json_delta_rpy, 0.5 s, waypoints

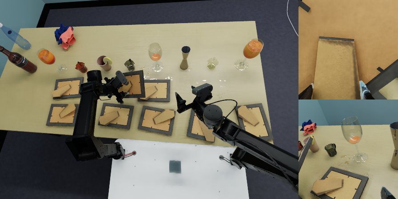R 273 -41 236, 81 56 -17, 48 -80 -36, 88. L 327 275 127, 36 -45 -82, -80 -60 -2, 52. Camera -14 11 943, 33 14 -93, 5 -99 -13

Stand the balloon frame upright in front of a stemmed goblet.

{"right": {"position": {"x": 5.8, "y": 74.9, "z": 20.2}, "rotation": {"roll": 4.5, "pitch": 0.2, "yaw": 6.0}}, "left": {"position": {"x": 1.2, "y": -78.4, "z": 26.3}, "rotation": {"roll": -14.0, "pitch": -13.3, "yaw": 0.8}, "grip": 0.12}}
